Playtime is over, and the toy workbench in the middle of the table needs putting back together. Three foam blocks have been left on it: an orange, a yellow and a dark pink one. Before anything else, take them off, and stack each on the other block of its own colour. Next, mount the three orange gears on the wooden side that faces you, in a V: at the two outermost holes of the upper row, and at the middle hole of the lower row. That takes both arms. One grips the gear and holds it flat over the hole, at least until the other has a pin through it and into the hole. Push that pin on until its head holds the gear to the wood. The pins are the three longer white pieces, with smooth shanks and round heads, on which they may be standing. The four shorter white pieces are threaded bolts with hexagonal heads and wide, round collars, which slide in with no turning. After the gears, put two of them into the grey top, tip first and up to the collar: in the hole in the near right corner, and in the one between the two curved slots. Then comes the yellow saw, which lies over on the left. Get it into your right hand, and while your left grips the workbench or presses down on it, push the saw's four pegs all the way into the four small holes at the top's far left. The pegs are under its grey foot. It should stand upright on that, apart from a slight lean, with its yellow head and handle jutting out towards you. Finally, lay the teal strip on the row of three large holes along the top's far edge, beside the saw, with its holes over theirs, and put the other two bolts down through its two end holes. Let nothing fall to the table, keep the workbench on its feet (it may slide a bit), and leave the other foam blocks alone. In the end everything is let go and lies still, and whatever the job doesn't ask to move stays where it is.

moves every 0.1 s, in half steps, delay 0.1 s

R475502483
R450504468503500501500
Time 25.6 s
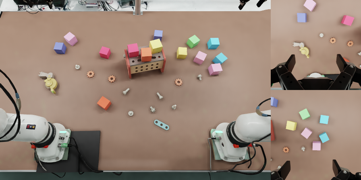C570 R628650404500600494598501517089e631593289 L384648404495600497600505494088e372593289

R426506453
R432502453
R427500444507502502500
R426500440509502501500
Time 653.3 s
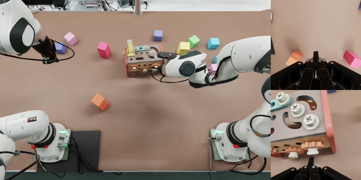C570 R527734367474587542596527504001e605599294 L396679351500600500499500600001e388602232

R502504514
R502504514
R502502514
R502502512
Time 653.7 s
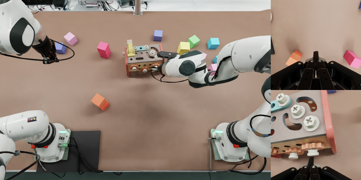C570 R527733367474587542596527504001e605599294 L396679351500600500499500600001e388602232

R504500511
R504500511
R504498511
R504498513
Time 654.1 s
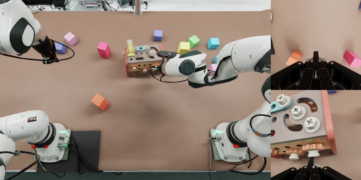C570 R526733368474587542596527504001e606599294 L396679351500600500499500600001e388602232

R506496513
R506498511
R508498510
R507498508
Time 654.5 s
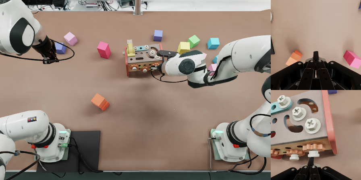C570 R526733368474587542596527504001e606599294 L396679351500600500499500600001e388602232

R507498508
R506498506
R506498504
R503498501
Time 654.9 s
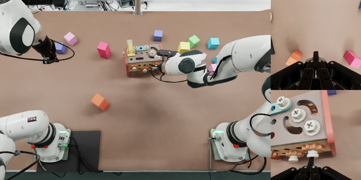C570 R527733369475587542597526505001e606599295 L396679351500600500499500600001e388602232

hold
hold
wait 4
R503484476501500497500
R504466453
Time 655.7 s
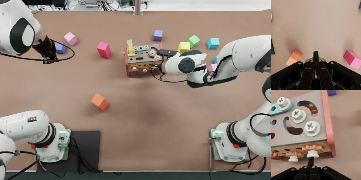C570 R527732370475587542597525505001e607599293 L396679351500600500499500600001e388602232

R487442435507500489540
R473422423510498484540
R452408423514498479540
R436404426517496475540
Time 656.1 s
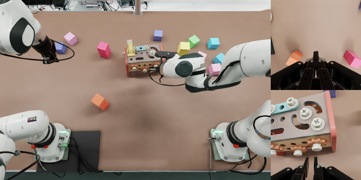C570 R525725363481587545598519505021e611596288 L396679351500600500499500600001e388602232

R425404436518496471533
R412406449518494471520
R427438471512496479508
R446470490507496489500
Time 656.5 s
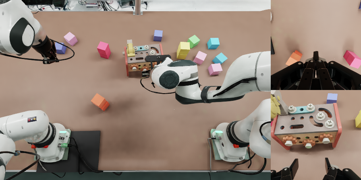C570 R515708351494584553600501508060e615593280 L396679351500600500499500600001e388602232

R468498504
R478512511
R478514511
R478514511
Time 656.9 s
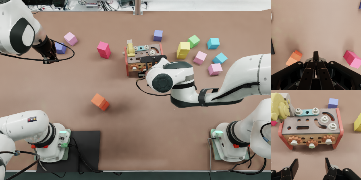C570 R514706351496584554600499509060e613593279 L396679351500600500499500600001e388602232

R478512509
R479508507
R482504502
R489500499
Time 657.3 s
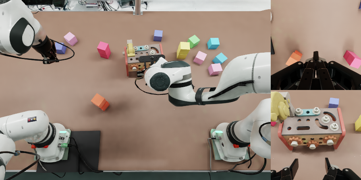C570 R512708352496584554600499509060e612594280 L396679351500600500499500600001e388602232

R495496497
R501496497
R504496499
R506496498
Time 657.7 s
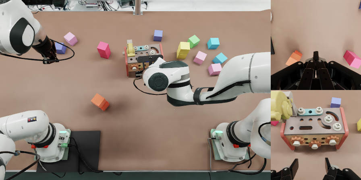C570 R511708352495584554600499510060e610594280 L396679351500600500499500600001e388602232

R506496498
R506496498
R506496498
R506496498
R506496498
R506496498
R506496498
R506498498
R504498499
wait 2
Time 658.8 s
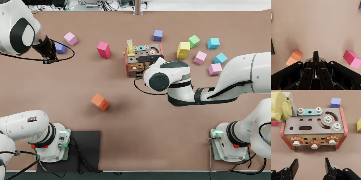C570 R511708352495584554600499510060e611594280 L396679351500600500499500600001e388602232

hold
hold
hold
L500500500500500500540
L500500500500500500540
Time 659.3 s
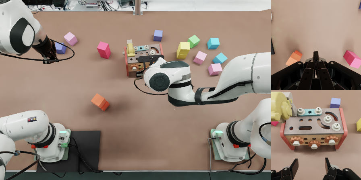C570 R511708352495584554600499510060e611594280 L396679351500600500499500600001e388602232

L500500500500500500540
L500500500500500500540
L500500500500500500535
L500500500500500500523
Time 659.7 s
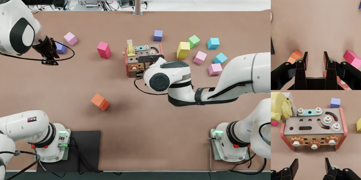C570 R511708352495584554600500510060e611594280 L396679351500600500499500600049e388602232

L500500500500500500511
hold
hold
hold
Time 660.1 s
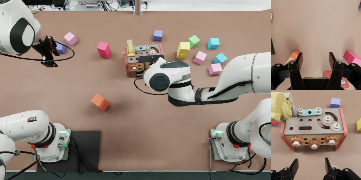C570 R511708352495584554600500509060e611594280 L396679351500600500499500600060e388602232

hold
hold
hold
hold
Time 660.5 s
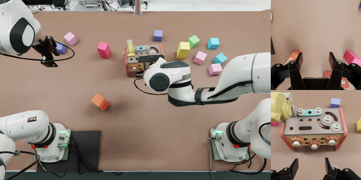C570 R511708352495584554600500509060e611594280 L396679351500600500499500600060e388602232

hold
hold
hold
hold
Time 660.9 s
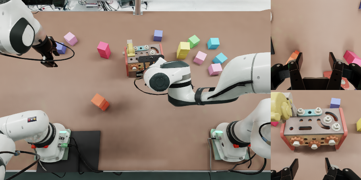C570 R511708352495584554600500509060e611594280 L396679351500600500499500600060e388602232

hold
hold
hold
hold
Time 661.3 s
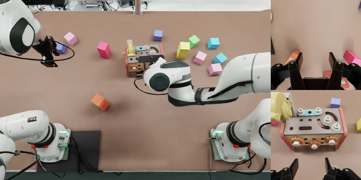C570 R511708352495584554600500509060e611594280 L396679351500600500499500600060e388602232

done
